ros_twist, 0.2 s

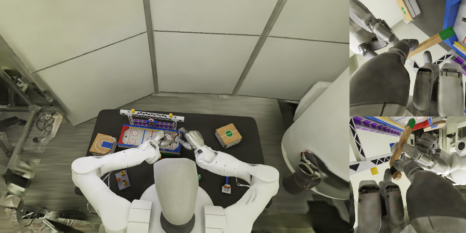R 494 8 213, 43 73 -53, -85 14 -50, 11, tips -45 -81 193, -42 -98 193, -28 -73 99, -8 -77 94, 10 -84 84. L 486 42 177, 23 -78 -59, 85 45 -27, 19, tips -47 78 192, -46 105 190, -28 77 99, -7 79 94, 11 85 83. Camera -85 15 1320, 54 2 -84, 7 -100 2

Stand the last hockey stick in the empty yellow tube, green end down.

right_twist: {linear: {x: 0.000, y: 0.000, z: -0.002}, angular: {x: 0.00, y: 0.00, z: 0.00}}
right_gripper: {position: 0.000}
right_thumb: {thumb_x: 0.000, thumb_y: 0.000, thumb_z: 0.000}
right_index: {index_x: 0.000, index_y: 0.000, index_z: 0.000}
right_middle: {middle_x: 0.000, middle_y: 0.000, middle_z: 0.000}
right_ring: {ring_x: 0.000, ring_y: 0.000, ring_z: 0.000}
right_little: {little_x: 0.000, little_y: 0.000, little_z: 0.000}
left_twist: {linear: {x: 0.004, y: 0.001, z: 0.000}, angular: {x: 0.00, y: 0.00, z: 0.00}}
left_gripper: {position: 0.023}
left_thumb: {thumb_x: 0.000, thumb_y: 0.000, thumb_z: 0.000}
left_index: {index_x: 0.000, index_y: 0.000, index_z: 0.000}
left_middle: {middle_x: 0.000, middle_y: 0.000, middle_z: 0.000}
left_ring: {ring_x: 0.000, ring_y: 0.000, ring_z: 0.000}
left_little: {little_x: 0.000, little_y: 0.000, little_z: 0.000}
